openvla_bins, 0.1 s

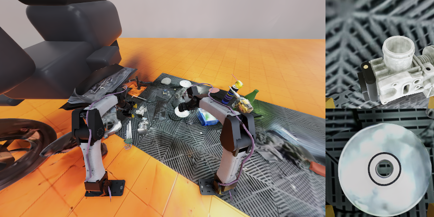R 181 -4 764, -14 19 97, 97 -19 18, 71. L -239 25 791, 34 40 85, 19 -92 35, 70. Camera 700, 1 -64 -77

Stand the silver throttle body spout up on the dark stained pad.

128 128 128 128 128 128 188 128 129 131 130 126 128 189
